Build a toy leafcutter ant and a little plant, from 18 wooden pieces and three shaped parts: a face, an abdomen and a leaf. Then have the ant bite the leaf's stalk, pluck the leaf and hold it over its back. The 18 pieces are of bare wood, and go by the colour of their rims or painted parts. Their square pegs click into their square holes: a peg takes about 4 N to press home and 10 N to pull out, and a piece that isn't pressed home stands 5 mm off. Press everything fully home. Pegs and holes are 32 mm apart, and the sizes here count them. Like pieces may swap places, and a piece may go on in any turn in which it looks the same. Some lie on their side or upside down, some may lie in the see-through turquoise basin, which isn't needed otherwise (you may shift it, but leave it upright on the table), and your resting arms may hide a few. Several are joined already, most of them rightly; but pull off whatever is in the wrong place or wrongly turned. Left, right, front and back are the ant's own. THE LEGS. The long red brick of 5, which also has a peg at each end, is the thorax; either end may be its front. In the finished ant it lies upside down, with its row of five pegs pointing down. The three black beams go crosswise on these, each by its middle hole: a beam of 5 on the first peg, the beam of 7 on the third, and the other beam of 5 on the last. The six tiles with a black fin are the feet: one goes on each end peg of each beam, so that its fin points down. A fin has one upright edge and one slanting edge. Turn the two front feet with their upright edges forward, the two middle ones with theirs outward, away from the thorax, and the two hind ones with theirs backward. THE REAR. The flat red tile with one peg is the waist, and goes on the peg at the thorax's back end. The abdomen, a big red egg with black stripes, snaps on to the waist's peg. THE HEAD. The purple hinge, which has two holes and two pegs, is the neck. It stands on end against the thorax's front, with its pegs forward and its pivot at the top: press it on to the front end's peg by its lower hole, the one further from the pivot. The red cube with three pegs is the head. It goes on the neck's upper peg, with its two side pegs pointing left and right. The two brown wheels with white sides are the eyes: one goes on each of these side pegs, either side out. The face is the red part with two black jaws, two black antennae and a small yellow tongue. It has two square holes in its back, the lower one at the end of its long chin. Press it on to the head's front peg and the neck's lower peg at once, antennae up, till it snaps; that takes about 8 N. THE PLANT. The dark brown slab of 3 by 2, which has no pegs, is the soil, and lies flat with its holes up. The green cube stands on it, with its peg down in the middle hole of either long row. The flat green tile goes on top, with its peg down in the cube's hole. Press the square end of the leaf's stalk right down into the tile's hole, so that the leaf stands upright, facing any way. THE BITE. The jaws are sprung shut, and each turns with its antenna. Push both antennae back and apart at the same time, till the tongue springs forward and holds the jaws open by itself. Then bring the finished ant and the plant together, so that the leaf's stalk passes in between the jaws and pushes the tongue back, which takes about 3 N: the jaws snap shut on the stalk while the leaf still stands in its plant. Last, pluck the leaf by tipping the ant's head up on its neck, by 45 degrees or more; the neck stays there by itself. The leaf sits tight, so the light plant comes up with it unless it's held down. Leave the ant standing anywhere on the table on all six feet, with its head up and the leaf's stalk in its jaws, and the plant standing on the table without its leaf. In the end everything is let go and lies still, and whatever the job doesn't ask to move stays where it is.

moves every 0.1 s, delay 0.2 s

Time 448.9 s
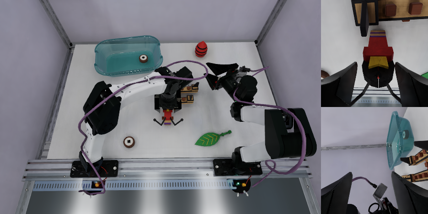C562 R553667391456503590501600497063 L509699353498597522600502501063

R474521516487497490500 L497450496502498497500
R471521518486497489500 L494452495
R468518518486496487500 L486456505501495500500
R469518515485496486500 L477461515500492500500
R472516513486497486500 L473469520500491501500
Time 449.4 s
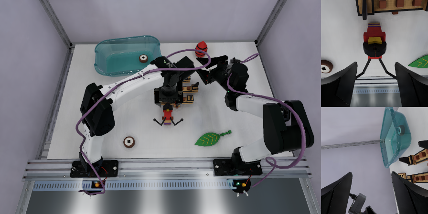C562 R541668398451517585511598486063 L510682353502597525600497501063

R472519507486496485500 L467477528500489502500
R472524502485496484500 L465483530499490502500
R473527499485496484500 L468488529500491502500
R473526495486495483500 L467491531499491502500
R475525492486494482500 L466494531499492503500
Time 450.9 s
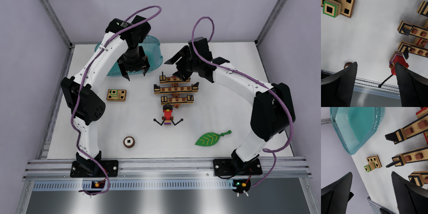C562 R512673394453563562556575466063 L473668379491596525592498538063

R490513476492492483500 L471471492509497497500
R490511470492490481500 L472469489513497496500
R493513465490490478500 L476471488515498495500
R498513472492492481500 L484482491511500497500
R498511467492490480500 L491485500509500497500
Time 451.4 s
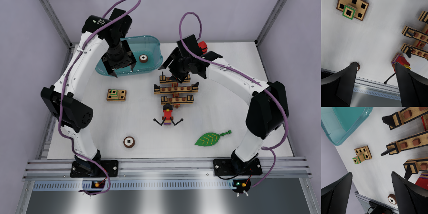C562 R506673386458574553571563468063 L463658373494594534590491542063

R503512463491489478500 L497493509506501499500
R503509457490487475500 L500503510
R503505454491486474500 L500505509
R508506449491485472500 L499505508
R515506449491485471500 L499504508
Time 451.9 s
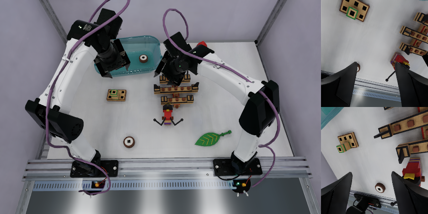C562 R502671376466584543585547476063 L461653372496591541590485542063

R520504451491484470500 L499504508
R524502452491484470500 L499504507
R527507453492484470500 L499504507
R531513454492484469500 L499504508
R529524466493488474500 L499504507
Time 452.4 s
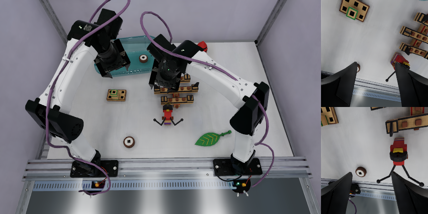C562 R501667360480592533597524492063 L461653372496591541590485542063

R525529481495492480500 L499504507
R520530492497496486500 L499504507
R517531495497497489500 L499504507
R512525498499498492500 L499504507
R509519501500498494500 L499504507
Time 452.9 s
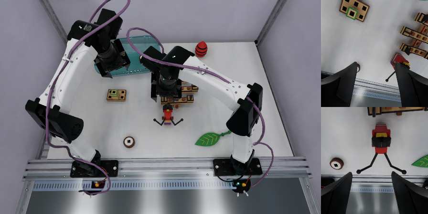C562 R506675352494597525600505501063 L461653372496591542590485541063

R509516501500499495500 L499503506
R510515501500499495500 L499503504
R511516500500499495500 L499504503
R511516500500499495500 L499504503
R511512499500499495500 L499503502
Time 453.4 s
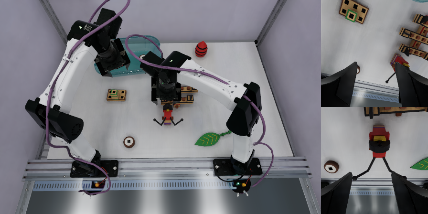C562 R506679352495597525600505502063 L461653373497590543590484540063

R510508499500499495500 L500503502
R510505499501500495500 L500503502
R511505498500500495500 L500503502
R511505498500500495500 L500503502
R511505498500500495500 L500503502
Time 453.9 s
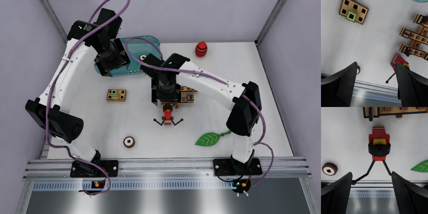C562 R506681353495597525600505502063 L461653373496590543590484540063

R511505498500500495500 L500503502
R511505498500500495500 L499502501
R511505498500500495500
R512505498500500495500
R511504497500500495500
R509502498500499496500
R507499499
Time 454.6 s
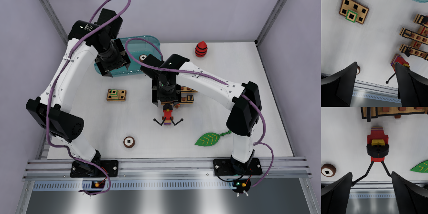C562 R507683353497597525600503502063 L461654373496591542590485541063

R506499498
R506499498
R506499498
R506499498
R506499498
R505499498
R505499497
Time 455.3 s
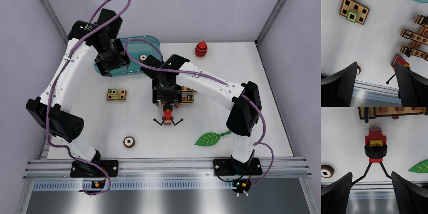C562 R508683353498597526600502503063 L460654373496591542590485541063

R504499497
R503499498
R503499498
R503499498
R503499498
R503499498
R503514501
R503527504499501500500
R502536507
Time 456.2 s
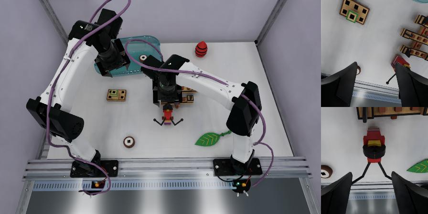C562 R509685352500597525600499503063 L460654373496591542590485541063

R497530510501501503500
R491523512503500505500
R489519511503500505500
R491518510502500504500
R492517509502500503500
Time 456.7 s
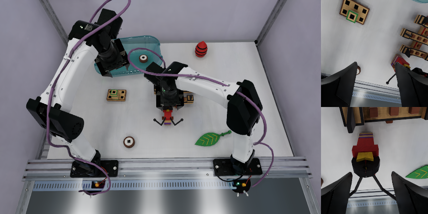C562 R511694354502597524600498502063 L460654373496591542590485541063

R493517507
R494517506
R494515505
R495515505
R496517504
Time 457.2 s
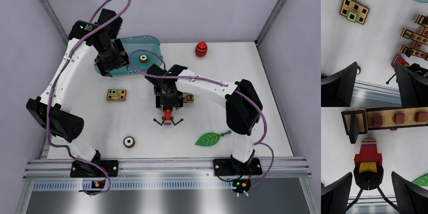C562 R510698356499597526600500502063 L460654373496591542590485541063

R497519504
R497517503
R496514503
R496512502
R496512501
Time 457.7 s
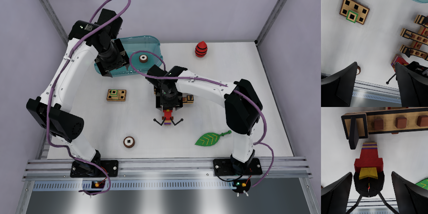C562 R510699357499596527600501502063 L460654373496591542590485541063

R497512501
R497512501
R497512501
R497512501
R497512501
R497512501
R498510500
R498506500
R499501500
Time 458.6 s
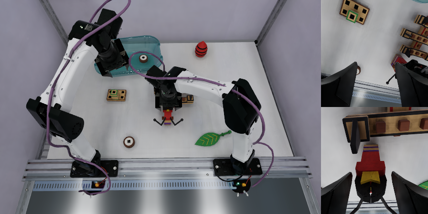C562 R510702357500597526600500502063 L460654373496591542590485541063

R498499500
hold
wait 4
R499499499499500501466
R499499500499500501466
R499499499499500501475
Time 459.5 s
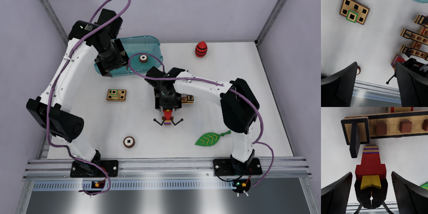C562 R510703357500597526600500502054 L460654373496591542590485541063

R499499499499500501486
R499499499499500501486
R499499499499500501486
R498475500501500502490 L501484502505500498509
R498451500502500504490 L502468504510500496509
R499430500502501504490 L502445503517500493506
R499415500502501504490 L502426502523500491500
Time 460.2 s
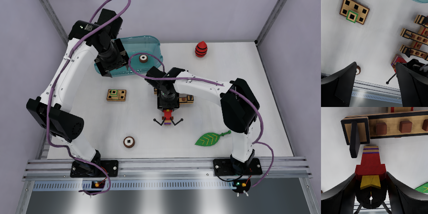C562 R510701357500597525600500502044 L461653374496590543590485541071

R506420501499507506490 L505439484517507493500
R515432500495512506490 L508457465510514497500
R521457501491518506490 L511488455499518501500
R520473503489521507490 L515510455492521504500
R512486499490517506490 L512518467490516504500
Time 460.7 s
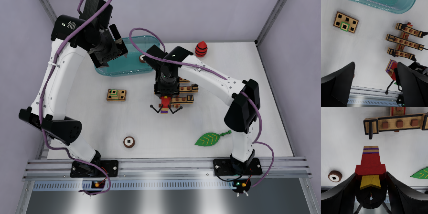C562 R509676362493596527600509495044 L462636371504581559591473531071

R506491501491517507490 L512526470488517504500
R503493505491518508490 L513526469488517504500
R500492505493515508490 L511520472490515503500
R503488509493517509490 L512518468489517502500
R504485509493519510490 L509518465489517502500
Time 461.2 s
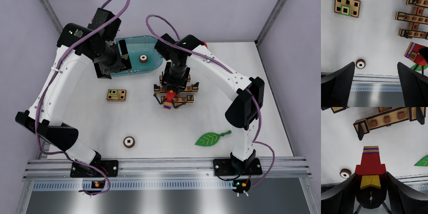C562 R514675366492598518596513474044 L466648361506590543597485517071

R502485506494516509490 L507515467490515501500
R504484507494518509490 L507518462488516502500
R505484507493519510490 L506517461488517502500
R502485505494516509490 L505514465490515501500
R504484507493517510490 L503516461488516501500
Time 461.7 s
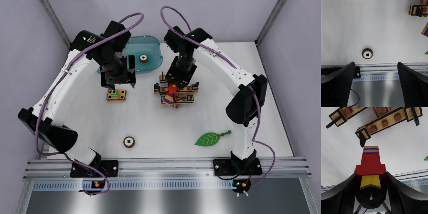C562 R517673370487598514588518455044 L468656353507595530600491503071

R505483508493518510490 L502517459487517501500
R502484505494515509490 L502513463489514501500
R505483507493517510490 L501513460487516501500
R506482507493518511490 L500514458486516501500
R503483505493516510490 L498512462487514501500
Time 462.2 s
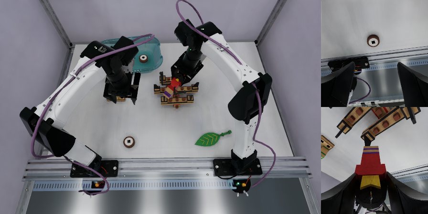C562 R521670375481598511575522437044 L468665342506599514599496486071

R505484506492518510490 L498512465487513501500
R504484505491519511490 L499512470488511501500
R501481503491521515490 L499516470487511501500
R500478503492522517490 L499518469486511502500
R494481500492520518490 L500525472486510502500
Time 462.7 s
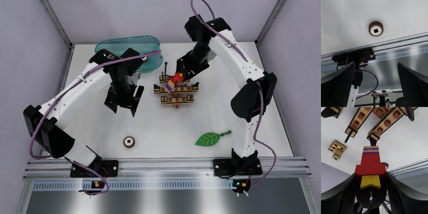C562 R525667379474596508559522423044 L467672334502600500597498474071

R488483498494517518490 L501532474486509503500
R484480497496515518490 L502539477485508504500
R482479497497514518490 L504542482487506504500
R482479498497514519490 L505543488489504503500
R483482498497513519490 L505544491492502502500
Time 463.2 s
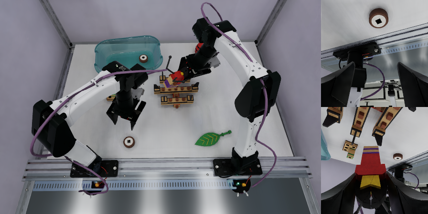C562 R524670380464593503540519410044 L466686326494599485594501465071

R483483497496513519490 L504544490494501501500
R484481497497512519490 L503541490495501500500
R485479498497511518490 L504536490496501499500
R486477498498509517490 L505529492497500498500
R488476499500507514490 L506518493498500498500
